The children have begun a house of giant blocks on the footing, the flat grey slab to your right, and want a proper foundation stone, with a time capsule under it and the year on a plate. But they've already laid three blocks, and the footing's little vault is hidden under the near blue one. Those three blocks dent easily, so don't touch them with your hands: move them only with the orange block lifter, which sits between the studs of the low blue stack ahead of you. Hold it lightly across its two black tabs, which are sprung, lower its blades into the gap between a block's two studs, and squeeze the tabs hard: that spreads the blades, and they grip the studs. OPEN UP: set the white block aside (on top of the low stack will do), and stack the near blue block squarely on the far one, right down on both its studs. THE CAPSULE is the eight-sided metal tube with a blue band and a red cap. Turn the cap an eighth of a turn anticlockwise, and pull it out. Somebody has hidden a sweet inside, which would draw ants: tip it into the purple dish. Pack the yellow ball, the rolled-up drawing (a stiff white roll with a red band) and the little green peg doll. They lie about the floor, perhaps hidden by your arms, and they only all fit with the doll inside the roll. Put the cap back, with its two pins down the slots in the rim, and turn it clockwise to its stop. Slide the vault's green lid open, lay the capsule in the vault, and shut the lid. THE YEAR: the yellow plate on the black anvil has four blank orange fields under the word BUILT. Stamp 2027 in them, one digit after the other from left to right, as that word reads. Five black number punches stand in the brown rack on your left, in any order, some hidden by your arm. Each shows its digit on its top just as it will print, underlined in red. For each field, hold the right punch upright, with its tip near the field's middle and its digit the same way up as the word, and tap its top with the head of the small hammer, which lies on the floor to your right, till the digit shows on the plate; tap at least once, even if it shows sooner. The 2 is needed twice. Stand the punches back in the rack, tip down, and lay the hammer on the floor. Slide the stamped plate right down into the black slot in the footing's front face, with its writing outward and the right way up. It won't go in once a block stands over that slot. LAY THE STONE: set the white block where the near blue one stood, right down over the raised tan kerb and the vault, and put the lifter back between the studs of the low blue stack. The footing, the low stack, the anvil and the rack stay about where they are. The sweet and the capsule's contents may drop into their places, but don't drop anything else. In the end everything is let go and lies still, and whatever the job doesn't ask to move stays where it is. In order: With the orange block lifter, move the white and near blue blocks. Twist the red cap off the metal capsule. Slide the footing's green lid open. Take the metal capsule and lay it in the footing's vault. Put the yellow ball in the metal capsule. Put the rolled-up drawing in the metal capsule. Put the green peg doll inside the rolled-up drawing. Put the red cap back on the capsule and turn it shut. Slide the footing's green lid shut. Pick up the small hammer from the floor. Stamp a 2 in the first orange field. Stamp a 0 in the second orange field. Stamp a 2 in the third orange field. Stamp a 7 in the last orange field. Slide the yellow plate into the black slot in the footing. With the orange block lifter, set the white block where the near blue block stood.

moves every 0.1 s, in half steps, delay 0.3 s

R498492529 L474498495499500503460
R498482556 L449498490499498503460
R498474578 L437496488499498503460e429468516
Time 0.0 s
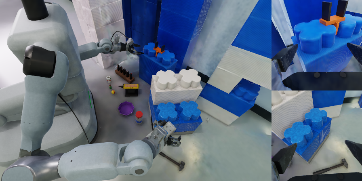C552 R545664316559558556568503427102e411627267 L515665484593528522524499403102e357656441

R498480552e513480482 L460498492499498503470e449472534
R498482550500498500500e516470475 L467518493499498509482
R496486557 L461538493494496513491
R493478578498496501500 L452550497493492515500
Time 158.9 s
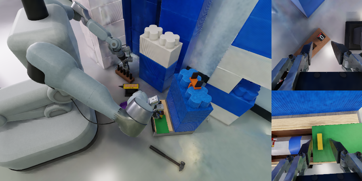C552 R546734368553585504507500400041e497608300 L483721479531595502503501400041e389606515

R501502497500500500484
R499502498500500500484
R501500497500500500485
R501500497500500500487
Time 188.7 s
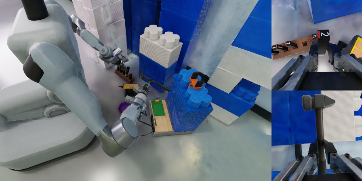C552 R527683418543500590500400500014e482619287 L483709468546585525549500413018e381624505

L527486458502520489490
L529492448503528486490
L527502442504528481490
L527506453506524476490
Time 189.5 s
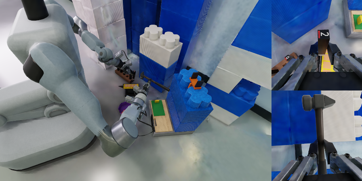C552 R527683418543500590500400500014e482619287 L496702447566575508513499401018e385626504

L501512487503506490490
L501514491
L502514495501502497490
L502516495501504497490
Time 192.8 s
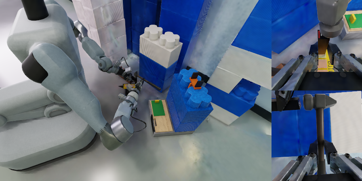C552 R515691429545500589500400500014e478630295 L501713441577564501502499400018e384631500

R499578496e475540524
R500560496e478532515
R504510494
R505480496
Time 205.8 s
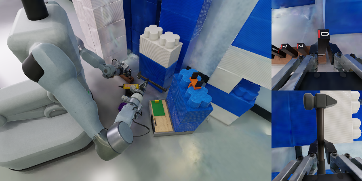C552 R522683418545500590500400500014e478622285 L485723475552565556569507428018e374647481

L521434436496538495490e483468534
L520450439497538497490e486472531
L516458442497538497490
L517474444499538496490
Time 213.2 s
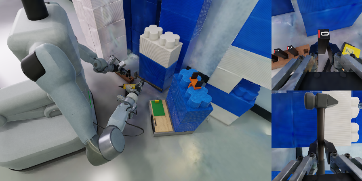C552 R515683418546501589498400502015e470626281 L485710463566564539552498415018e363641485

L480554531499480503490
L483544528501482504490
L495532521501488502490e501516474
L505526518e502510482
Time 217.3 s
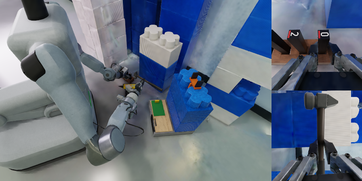C552 R515683418546501589497400502014e470626281 L486739481554565554572498430024e370651472

L451444455500500500507
L450458470500502500505
L463482497
L469492520
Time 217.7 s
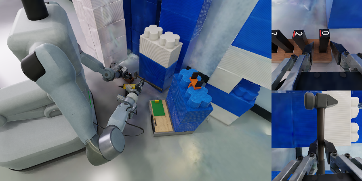C552 R515683418546501589497400502014e470626281 L483735479553565555572500431037e368650472

L478494515
L483496511
L484498508
L484498508e485496499
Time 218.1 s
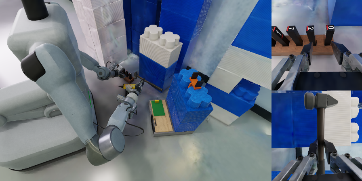C552 R515683418546501589497400502014e470626281 L476731478553564555572500430040e361647475

L486498508e486496497
L486498509503498501500
L488496509
L491498505
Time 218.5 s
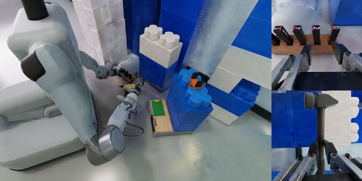C552 R515683418546501589497400502014e470626281 L473731480553565555572499430040e359645476

L495498504
hold
hold
hold
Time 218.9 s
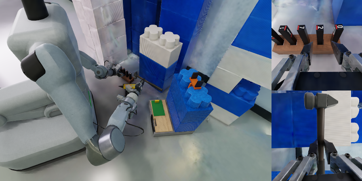C552 R515683418546501589497400502014e470626281 L471730481553564556572500431040e358645476

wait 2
L511516513498500501500
L521528522
L524526529499500498500
L515516516
L509514514
L512514510498500501500
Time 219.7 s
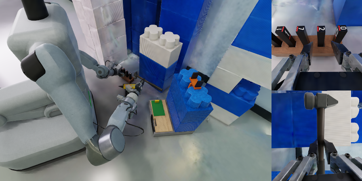C552 R515683418546501589497400502014e470626281 L473733484553565555572500431040e359645476

L513514512
L512512510
L509512507
L509512507
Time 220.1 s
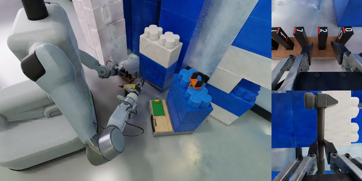C552 R515683418546501589497400502014e470626281 L475736487553565555572499431040e361646477

L510510509497500499500
L509510507
L505504507
L503502503
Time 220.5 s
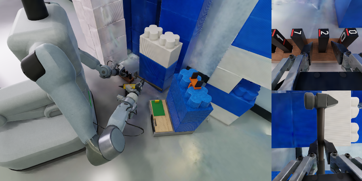C552 R515683418546501589497400502014e470626281 L477738488553565554572499431040e362646476

hold
hold
L504502499501500502500
L503502497
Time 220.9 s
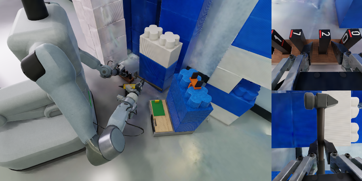C552 R515683418546501589497400502014e470626281 L478739490553565554572498431040e363647476

L503502497501500502460
L501502497501502502460
L501502497500502500472
L499502498500500500483
L499500498500500500483
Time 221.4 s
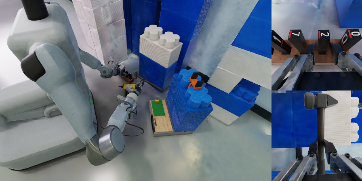C552 R515683418546501589497400502014e470626281 L478739489552566554572499431023e364647476

L500500500500500500483
L500472500
L500444500
L496428495
L492430486
L485434454500510500490
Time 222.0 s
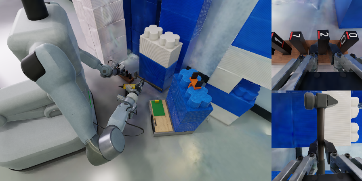C552 R515683418546501589497400502014e470626281 L478736489552566554572499431018e363646477

L482434432500518500490
L496426418499528498490e468474517
L516420419499534498490e476470522
L524424422499536498490
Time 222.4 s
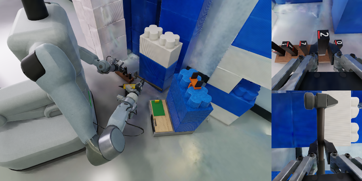C552 R515683418546501589497400502014e470626281 L475723485554566553570500428018e358641482

L526434424499538496490
L525452424499538498490
L525462431501536497490
L517476450501524497490
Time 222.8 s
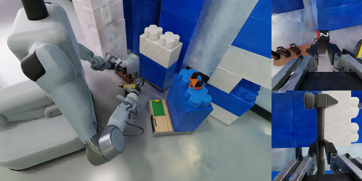C552 R515683418546501589497400502014e470626281 L478709469565566538551500414018e355636486

L516486451501524497490
L519490437500532500490
L513492455500524500490
L514498465501518497490e504502500
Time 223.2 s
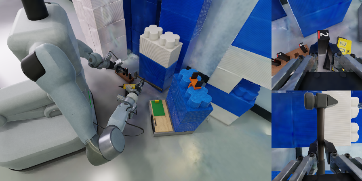C552 R515683418546501589497400502014e470626281 L482703457573565523531499405018e356632491

L513508461502520499490e505506496
L511512462500520500490
L510508470500516500490
L505506485502508499490
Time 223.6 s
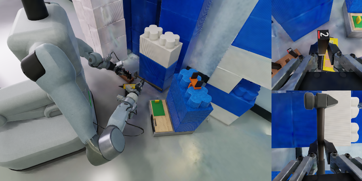C552 R515683418546501589497400502014e470626281 L484702447576564511514500401018e358631493

L503510492
L503516492500504500490
L503516492
L503512497
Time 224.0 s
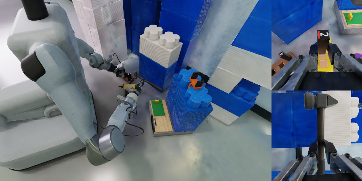C552 R515683418546501589497400502014e470626281 L486704442576564504505500400018e359632493

L502512493499504498490
L503514492
L502512499
L501506497
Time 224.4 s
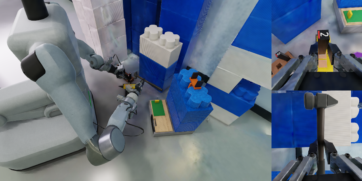C552 R515683418546501589497400502014e470626281 L486707441576564502503500400018e360633493

L503500497
L503498497
hold
hold
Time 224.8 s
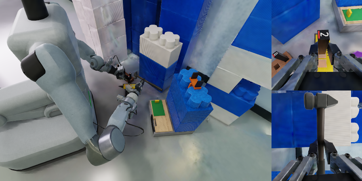C552 R515683418546501589497400502014e470626281 L486709441577564502502500400018e360633492

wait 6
R477504519 L500508500501502502490
R455506539497502499490 L500516500
R449506541 L499516503501502502490
R449506539 L499514503
R449510541500502500490 L500510504
R450508538e474536521 L500508504
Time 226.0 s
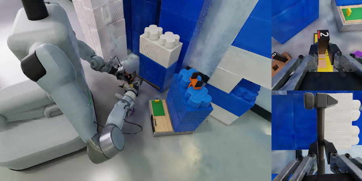C552 R510684423548501588497400503014e469629284 L487710440576565501501500400018e361633492

R471504520e479522506 L500504500
hold
R504530499
R499562498
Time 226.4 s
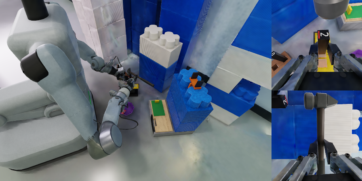C552 R501685430548501588497400503014e466635288 L487712440576565500500500400018e361634492

R499582498
R499558496
R499496496e486502490
R500456496e490484469
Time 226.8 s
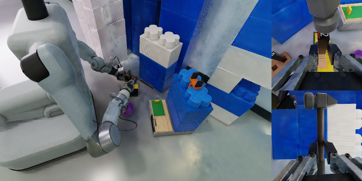C552 R501692430548501588497400502014e464637290 L487712440576565500500500400018e361634492

R500430496
R500440504
R498498505
R498552501
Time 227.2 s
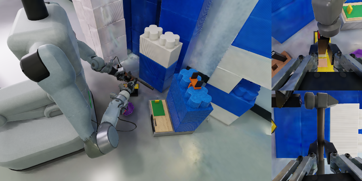C552 R502691429548502588497400504015e462638289 L486713441576565500501500400018e361634492

R499576498e471534526
R499560496e473528519
R500508496
R502480495
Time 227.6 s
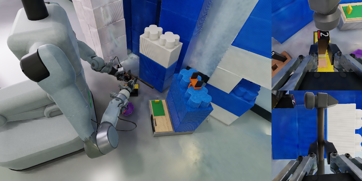C552 R501692430548501588497400503015e462639289 L487712440576565500500500400018e361634492

R500470496
R501466502
R500470504
R501476502
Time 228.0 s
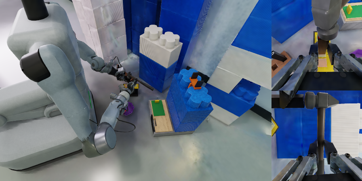C552 R501694430548502588497400504015e459640289 L486712440576565500501500400018e361634492

R501480502e490498491
R500480500e488500492
R499482498
R498484501
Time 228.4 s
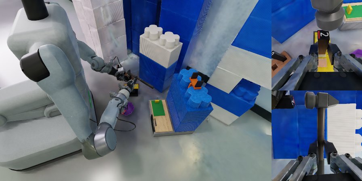C552 R501689430548501588497400503015e460638287 L486712440576565500501500400018e361634492

R498488501
R500492500
R502496499
hold
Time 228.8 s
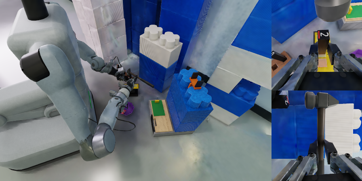C552 R501686430548501588497400503015e459638286 L486712440576565500501500400018e361634492

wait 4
R513496478 L497476510500496500490
R527490453 L494450517500492500490
R535490441 L486452537499480498490
R531488447 L478468554499468498490
R518490468 L477490541499476503490
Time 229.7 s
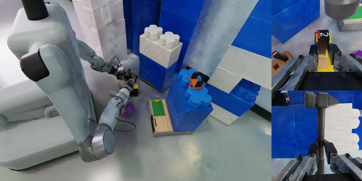C552 R503685427548501588497400503015e459636284 L486709442576565502503500400018e360633492

R508494486 L480500538498476501490
L476506556500468500490
L479510540499478503490
L479518540499478503490e481514473
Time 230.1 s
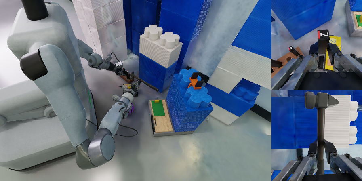C552 R508683418548502588497400504015e460630278 L483704452575564516521500402018e356632492

L476526556500470500490e479522463
L477528545501474502490
L479534545501476502490
L480542548500474500490
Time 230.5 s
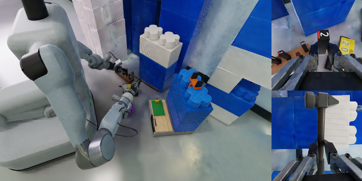C552 R508683418548501588497400503015e460630278 L480706461571564529539499408018e353634488

L475546548501476502490
L477550545499476503490
L480552542499476503490
L481550539501480502490
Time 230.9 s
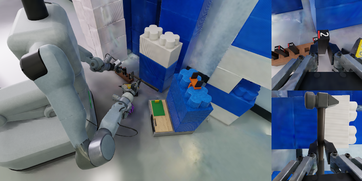C552 R508683418548501588497400503015e460630278 L476712471565564542555500416018e351638482

L484542532501484502490
L490526519501490502490
L499518515
L506518517500496500490
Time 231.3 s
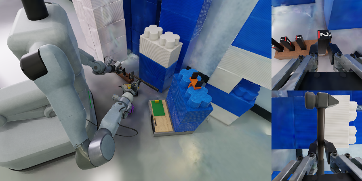C552 R508683418548501588497400503015e460630278 L473721479557564551566499425018e352642477

L507518519e506510489
L505516513
L502512512501498502490
L502512510
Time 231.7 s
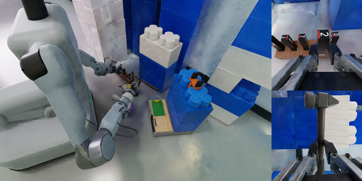C552 R508683418548501588497400503015e460630278 L473725482555564553569500428018e353643475

L504512509498496501490
L502514512
L503508507
L501504504
